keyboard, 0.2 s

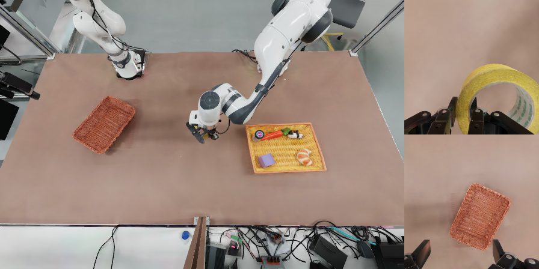R -581 424 287, 2 100 3, -100 2 7, 84. L 21 818 296, 0 100 -1, -61 1 80, 19. Camera 938, -2 94 34, 100 2 0

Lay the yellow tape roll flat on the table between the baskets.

L> a4 f23 w1 e1 x19
